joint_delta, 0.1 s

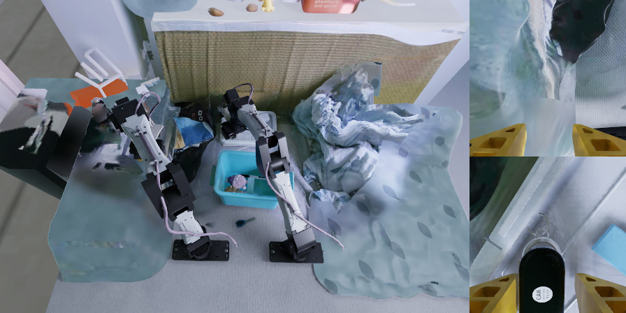R joints 24 152 140 -65 -5 -10, 502 75 28, 16 19 -97, 58 -81 -6, 38. L joints 33 98 100 -92 1 39, 254 332 219, 1 0 -100, -10 -100 0, 32. Camera -188 47 994, 51 1 -86, 2 -100 0

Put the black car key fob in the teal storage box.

R500501505498500500491 L500500500500500500501
